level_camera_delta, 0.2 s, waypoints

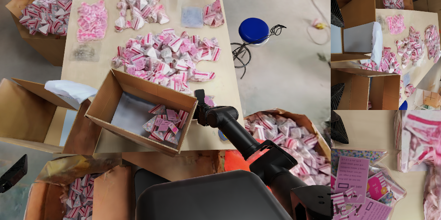R 168 1004 315, -8 91 40, 99 2 14, 77. L -422 494 47, 20 59 78, 97 0 -26, 95. Camera 1030, 0 95 30, 100 0 0

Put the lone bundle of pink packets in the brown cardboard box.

R503502502500499499499
